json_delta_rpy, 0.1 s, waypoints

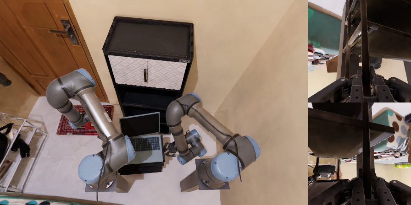R 193 -57 511, -39 82 -42, -90 -43 0, 15. L 293 364 528, -73 -38 -57, 46 -89 0, 15. Camera -137 40 1870, 51 -3 -86, -2 -100 2

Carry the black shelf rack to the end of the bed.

{"right": {"position": {"x": 5.2, "y": 27.4, "z": -0.9}, "rotation": {"roll": -0.1, "pitch": 0.0, "yaw": 2.6}, "grip": 0.01}, "left": {"position": {"x": 2.0, "y": 29.7, "z": -1.4}, "rotation": {"roll": -0.1, "pitch": 0.0, "yaw": 2.4}, "grip": 0.00}}
